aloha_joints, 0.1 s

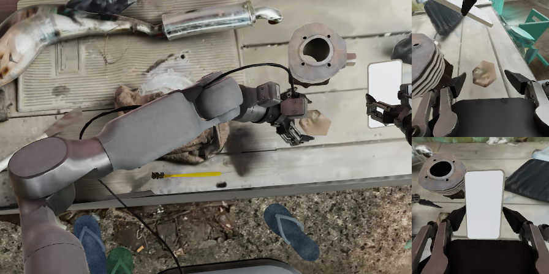R joints -92 -24 14 120 111 10 20, 448 -387 119, 65 1 -76, 1 -100 0, 81. L joints 4 -74 58 -77 -40 21 32, 420 -234 45, -5 -74 -67, -100 6 0, 84. Camera 163 37 1119, 22 -2 -98, -9 -100 0
[0.064, -1.299, 1.015, -1.338, -0.707, 0.372, 0.553, 0.84, -1.607, -0.419, 0.236, 2.100, 1.931, 0.172, 0.353, 0.81]

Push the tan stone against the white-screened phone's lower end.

[0.030, -1.230, 0.994, -1.432, -0.728, 0.419, 0.565, 0.84, -1.607, -0.419, 0.236, 2.100, 1.931, 0.172, 0.353, 0.40]
